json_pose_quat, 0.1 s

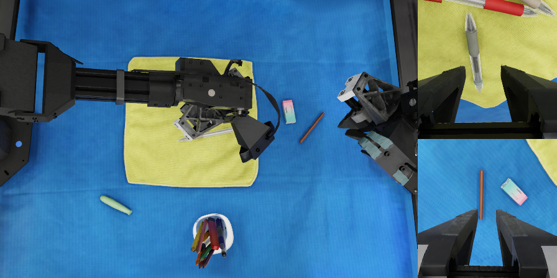R 0 -249 167, 0 38 -93, 59 75 30, 15. L 70 16 68, 20 33 -92, -74 67 8, 30. Camera -162 4 791, 22 -1 -98, 1 -100 2
{"right": {"position": [0.000, -0.249, 0.167], "rotation": [0.059, -0.303, -0.934, -0.182], "gripper": 0.015}, "left": {"position": [0.070, 0.016, 0.068], "rotation": [0.159, -0.389, 0.900, 0.113], "gripper": 0.030}}

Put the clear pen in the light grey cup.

{"right": {"rotation": [0.059, -0.303, -0.933, -0.183], "gripper": 0.016}, "left": {"position": [0.079, 0.017, 0.052], "rotation": [0.196, -0.398, 0.891, 0.093], "gripper": 0.031}}
